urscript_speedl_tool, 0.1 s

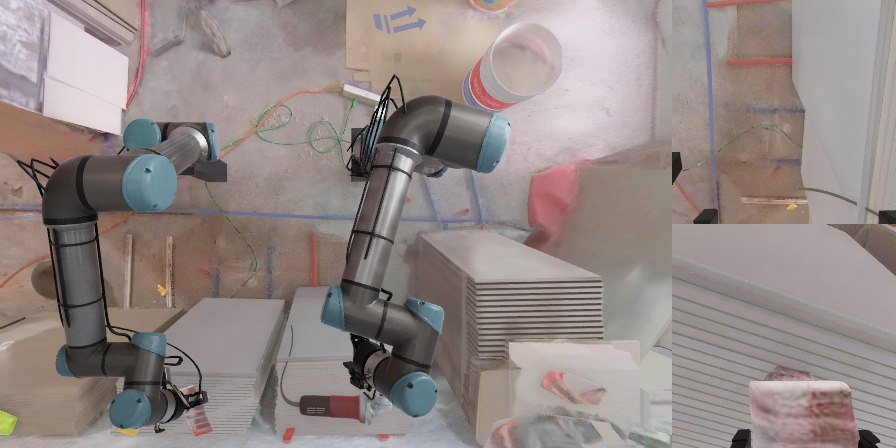R -374 1108 -499, 11 92 -38, 95 1 31, 59. L 46 971 -296, -35 94 0, 0 0 -100, 88. Camera 1183, 2 100 0, 100 -2 0

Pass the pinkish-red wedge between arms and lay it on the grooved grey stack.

speedl(in_tool([0.001, -0.156, 0.031, 0.20, -0.06, 0.50]), a=5) # right
rq_move(198) # right
speedl(in_tool([0.000, 0.000, 0.000, 0.00, 0.00, 0.00]), a=5) # left
rq_move(0) # left
